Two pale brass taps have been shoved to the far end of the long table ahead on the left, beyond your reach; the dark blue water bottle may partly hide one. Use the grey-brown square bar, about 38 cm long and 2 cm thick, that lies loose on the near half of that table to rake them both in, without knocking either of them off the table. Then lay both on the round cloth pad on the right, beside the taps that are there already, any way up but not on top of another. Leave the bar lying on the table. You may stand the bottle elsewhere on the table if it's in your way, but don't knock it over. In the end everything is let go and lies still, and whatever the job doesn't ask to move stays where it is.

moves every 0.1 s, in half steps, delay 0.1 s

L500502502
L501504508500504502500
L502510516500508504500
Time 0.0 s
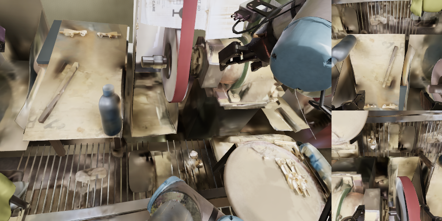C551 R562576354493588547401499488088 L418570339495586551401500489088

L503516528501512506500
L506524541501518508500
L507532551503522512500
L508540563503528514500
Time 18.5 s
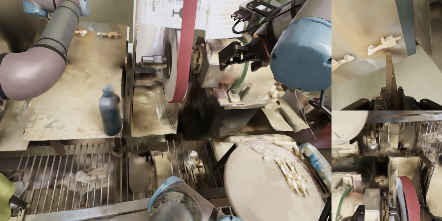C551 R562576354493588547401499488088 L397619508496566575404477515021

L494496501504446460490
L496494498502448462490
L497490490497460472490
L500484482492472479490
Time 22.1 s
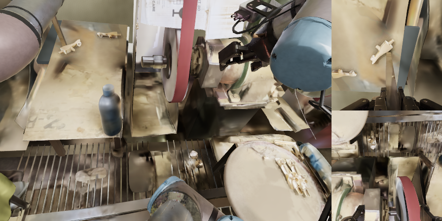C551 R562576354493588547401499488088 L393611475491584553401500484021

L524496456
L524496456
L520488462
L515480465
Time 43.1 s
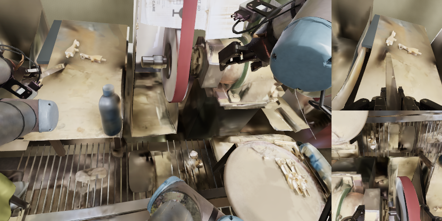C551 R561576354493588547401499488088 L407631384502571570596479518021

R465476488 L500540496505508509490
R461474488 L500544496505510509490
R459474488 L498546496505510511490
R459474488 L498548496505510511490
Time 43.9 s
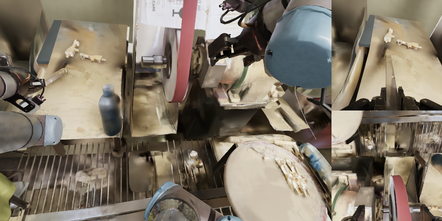C551 R553571351493588547401499488088 L408641383502568573598486510021

R457472486 L501546494505510511490
R457472486 L501546494505510511490
R457472486502498500500 L501550494505510511490
R457474488 L501550494505510511490
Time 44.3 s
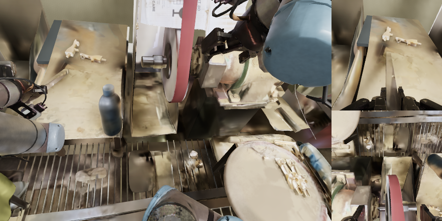C551 R548568350494588547401499487088 L408646383502566575599490506021

R459474488 L501550494505510511490
R461472488 L499550494505510511490
R461472488 L499548494505508511490
R463468488 L499548494505508509490
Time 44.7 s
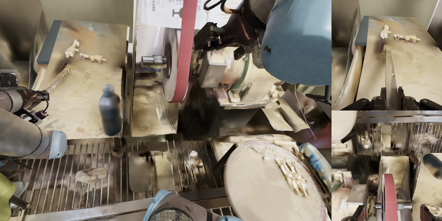C551 R543565349493588548401499487088 L408652382503565576600494501021

R465466488 L501548494503506508490
R469462491 L501550494503506506490
R473460491 L501550492501506506490
R479456494 L501550492502504504490
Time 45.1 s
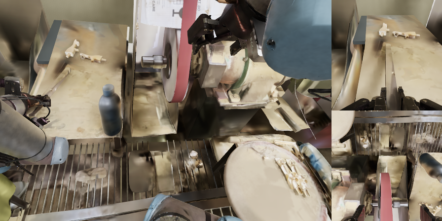C551 R539561347493588548401499486088 L408657381503564577600498498021

R484454494 L501550492502504504490
R490452497 L501550492
R494450497 L501550492
R496450500 L501550492
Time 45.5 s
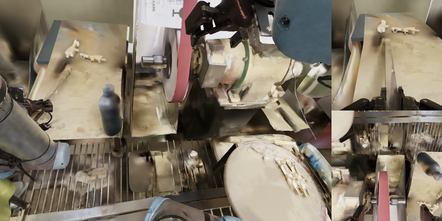C551 R537556346493588548401499486088 L408663381503563578600500497021

R498450500 L501548492
R498462500 L501548494
R498474500 L501546494
R500484500 L500536496
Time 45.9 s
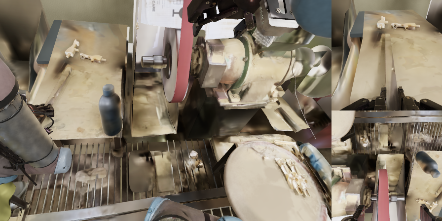C551 R536550346493588548401499486088 L408669380503563578600500497021

R500492500 L500532496
R500496500 L500530498
L500524500500500500535
L500516500500500500535
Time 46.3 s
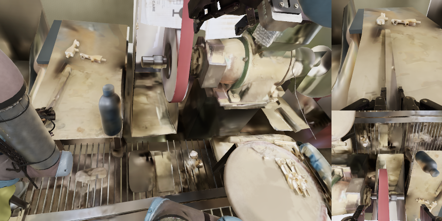C551 R536549346493588548401499486088 L408673379503563578600500497021

L500510502500500500535
L500504502500500500535
L500502502500500500532
L500502502500500500517
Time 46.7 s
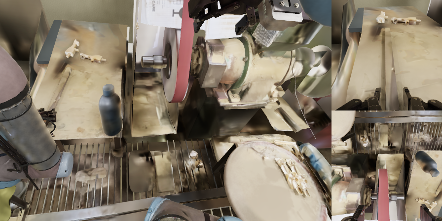C551 R536549346493588548401499486088 L408674379503563578600500496046

hold
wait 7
L500492498
L500486498
L500482496
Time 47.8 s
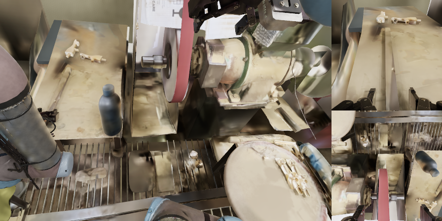C551 R536549346493588548401500486088 L408674379503563578600500496056

L500480496500500500508
L500480496500500500508
L500480496500500500508
L500482496500500500508
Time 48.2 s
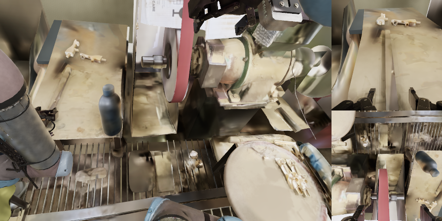C551 R536549346493588548401499486088 L408672379503563578600500496058

L500484496500500500508
L500484496
L500486496
L500486496
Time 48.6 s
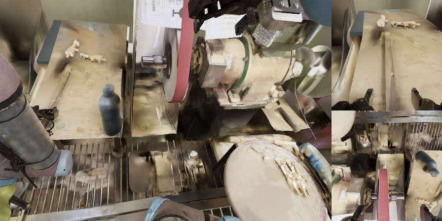C551 R536549346493588548401499486088 L408670379503563578600500496065

L500488496
L500490498
L500492498
L500492498
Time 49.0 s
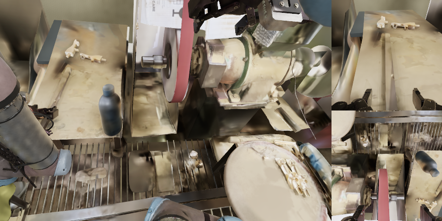C551 R536549346493588548401499486088 L408668379503563578600500496068

L500492498
L500492496
L500492496
L500492496
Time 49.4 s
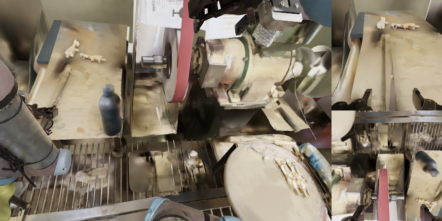C551 R536549346493588548401499486088 L408667379503563578600500496068

L500492498
L500492498
L500494498
L500494498
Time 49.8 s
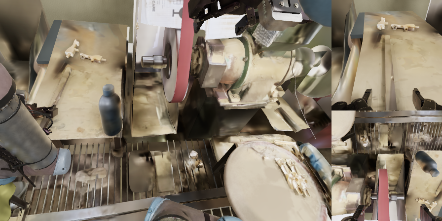C551 R536549346493588548401499486088 L408666378503563578600500496068

L500494498
L500496498
hold
hold
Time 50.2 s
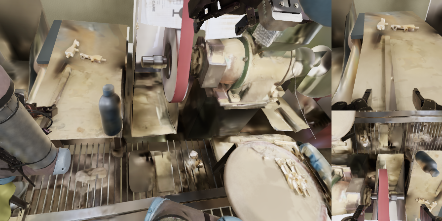C551 R536549346493588548401499486088 L408666378503563578600500496068

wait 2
L501502506498502500500
L507506533498506500500
L515510570498512502500
L523512617498520502500
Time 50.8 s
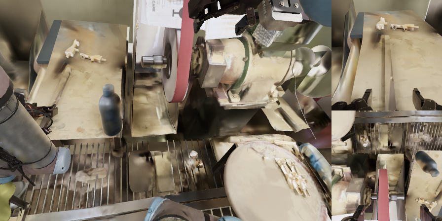C551 R536549346493588548401499486088 L408666379503563577600500496068

L532514662498526502500
L539512699498534502500
L546504730498538500500
L550492746500544500500
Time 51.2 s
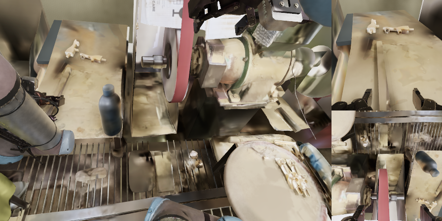C551 R536549346493588548401499486088 L412667397511564576599501486068

L551478754500546500500
L552464750502546498500
L551450738502546498500
L547440718504544498500
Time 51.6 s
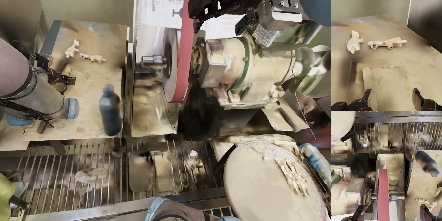C551 R536549346493588548401499486088 L418666427525564573595500467068

L543436693504540498500
L538436663504536498500
L531442630504530498500
L521456593502522498500
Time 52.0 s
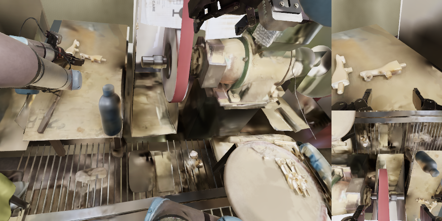C551 R536549346493588548401499486088 L424658451537563568588500452068

L514470560502514498500
L507484533502508498500
L502492516
L501498508
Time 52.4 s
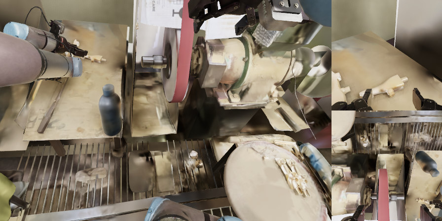C551 R536549346493588548401499486088 L426654459543562566584500446068

L500500504
hold
hold
hold
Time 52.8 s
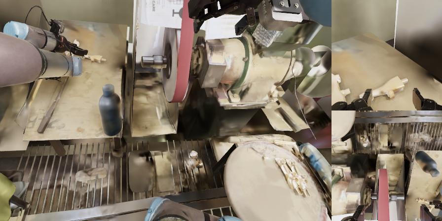C551 R536549346493588548401499486088 L426654460543561566584500445068

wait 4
L503508506498512504506
L509516515495524508506
L512526521491536511507
L514530525491544513507
L516534526488548515506
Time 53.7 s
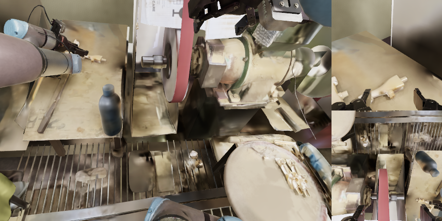C551 R536549346493588548401499486088 L427655462547564561579501438072

L516534526490550515500
L516534526490550515500
L516534526490550515500
L515536528488552515500
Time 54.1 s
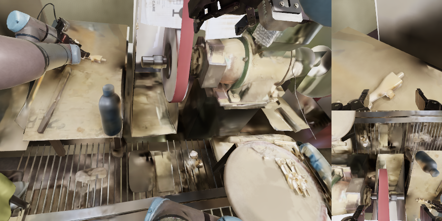C551 R536549346493588548401499486088 L429660465554570546562503422076

L515536528488552515500
L515536528488552515500
L516534526488550515500
L518534524491548513506
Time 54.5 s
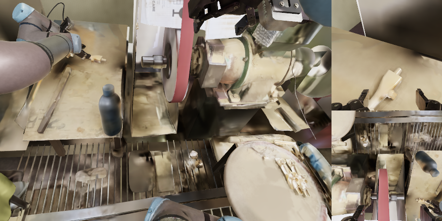C551 R536549346493588548401499486088 L430664469558575533547503412076

L516534522491544511506
L516536518493538509506
L517536516493532509506
L517536512495526508500
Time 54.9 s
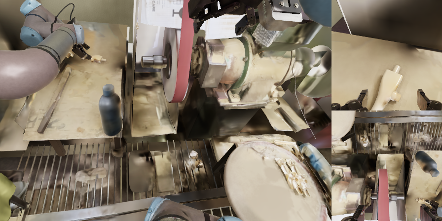C551 R536549346493588548401499486088 L432668471559579519529501404081

L517536510495520506500
L517536508498514504500
L518536506498510504500
L518536506498506502500
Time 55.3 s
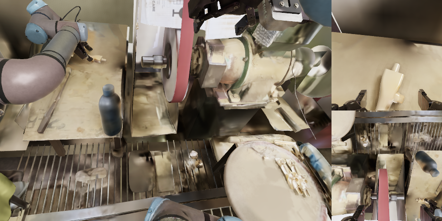C551 R536549346493588548401499486088 L434673473558581512520500402082

L518534504
L514526503500502500460
L510518501500500500460
L506510501500500500460
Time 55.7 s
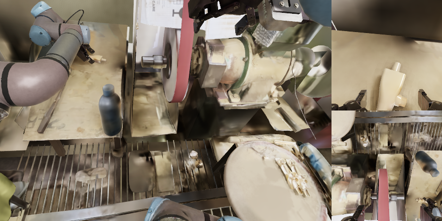C551 R536549346493588548401499486088 L435676473558581511519500402082

L504506500
L504504498500500500460
L502504498500500500460
L502504498500500500460
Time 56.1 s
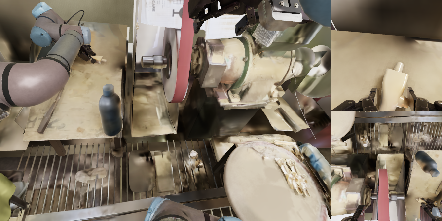C551 R536549346493588548401499486088 L436677474558581511519500402052

L502504498498500500460
L502504498498500500460
L502504498
L502504498
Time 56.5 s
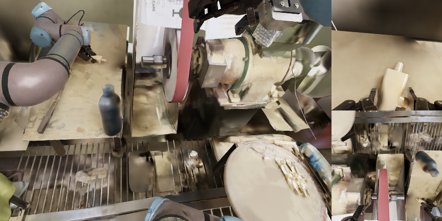C551 R536549346493588548401499486088 L436677474558581512519501402052

L502504498
L502504498
L500492498
L500480498
L496470498
L490458497
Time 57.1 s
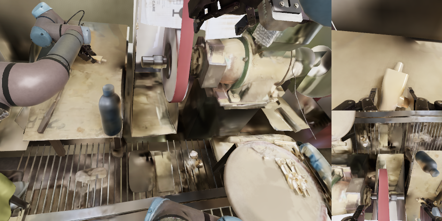C551 R536549346493588548401499486088 L436677473558581511519500402052

L486448499
L482440500
L482440500
L482442500
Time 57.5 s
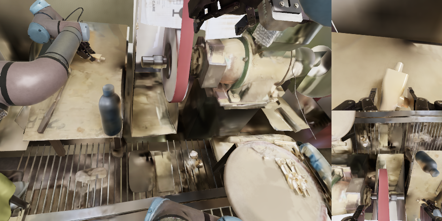C551 R536549346493588548401499486088 L435673473558581510519499402052

L482442498
L480442498
L484452498
L488464501
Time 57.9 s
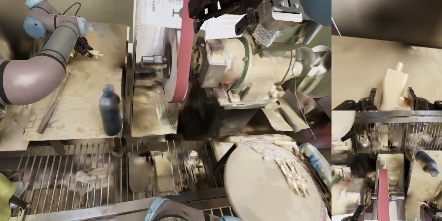C551 R536549346493588548401499486088 L433667472558581510519499402052

L492474501
L496480502
L498484502
L498486502
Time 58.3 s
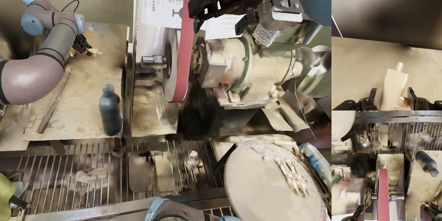C551 R536549346493588548401499486088 L432665472558581510519499402052

L498488502
L500490502
L500494500
hold
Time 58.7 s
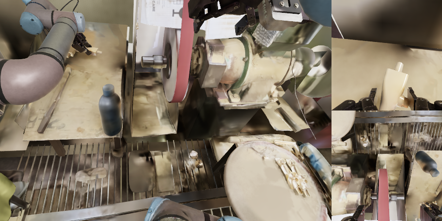C551 R536549346493588548401499486088 L431663473558581511519500402052

hold
hold
L500506498
L500506500
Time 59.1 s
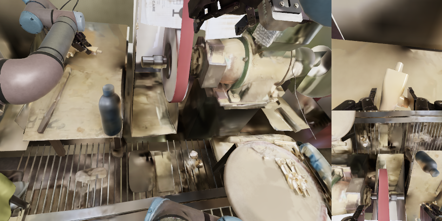C551 R536549346493588548401499486088 L432663473558581511519500402052

L500504500
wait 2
L502496498
L509480495
L517454486
L531420475
L544384460
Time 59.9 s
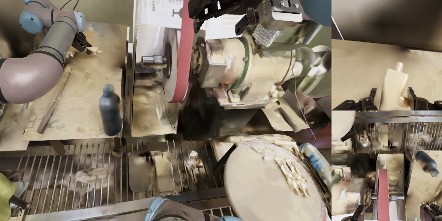C551 R536549346493588548401499486088 L432661472558581511519500402052

L556354441500500502490
L566326418
L575306393
L582292363500498502490
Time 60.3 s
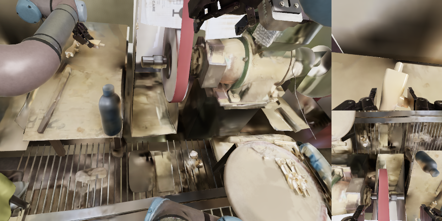C551 R536549346493588548401499486088 L438645466558581511519500402052

L566336386
L568334362
L570334336
L576326297500498502490
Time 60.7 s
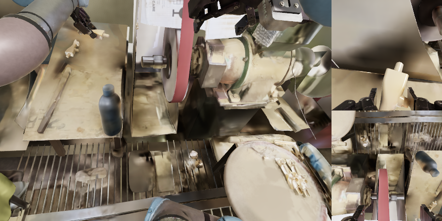C551 R536549346493588548401499486088 L447623451557581511519500402052

L561362331
L560368303
L556380276500498500490
L544410317
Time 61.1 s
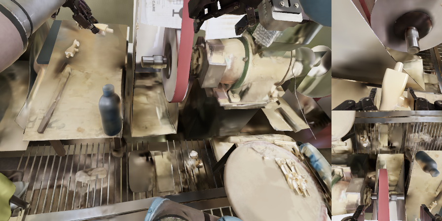C551 R536549346493588548401499486088 L455605429557582511520500402052

L545414285
L542430259500498500490
L531448304
L530462276
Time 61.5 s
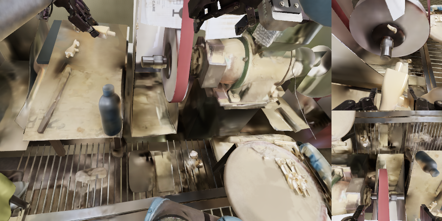C551 R536549346493588548401499486088 L461594404557582512521500402052

L526480259500496500490
L522498235
L515506286
L509524284
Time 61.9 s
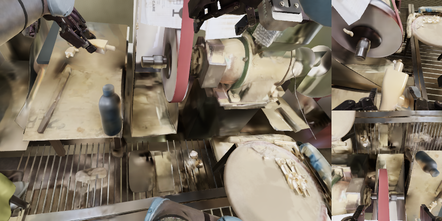C551 R536549346493588548401499486088 L464590376556582512522500402052

L505542287
L502560281500498498490
L497574283
L496584299
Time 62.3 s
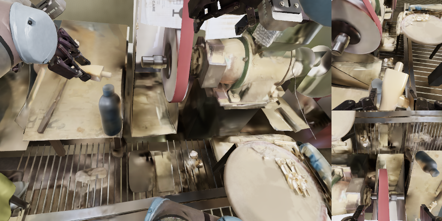C551 R536549346493588548401499486088 L465594350557581513522500403052

L493586322
L492582353
L493570385
L494554419
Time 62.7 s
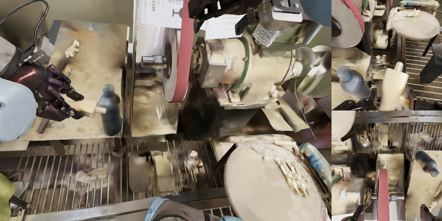C551 R536549346493588548401499486088 L464603328557581513523500403052

L497536449
L497520472
L499510486
L499506492
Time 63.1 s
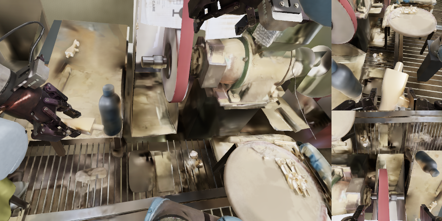C551 R536549346493588548401499486088 L464608320557581513523500403052

L500504496
hold
hold
L506500505
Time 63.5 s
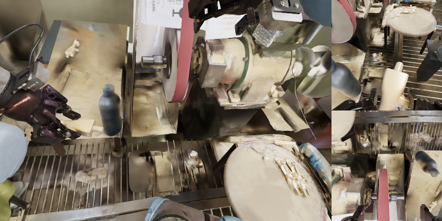C551 R536549346493588548401499486088 L464609319557581513523500403052

L522496520500504500490
L548490543500512500490
L585488571500520500490
L629486597502530500490
L675494616502538500490
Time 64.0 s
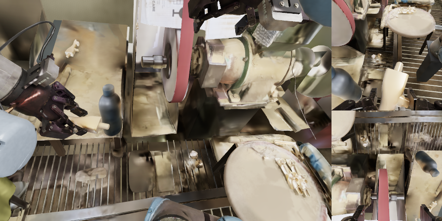C551 R536549346493588548401499486088 L469608324557581511519500402052

L725506625502546500490
L689510599500538500490
L726526593500542500490
L765548581500546500490
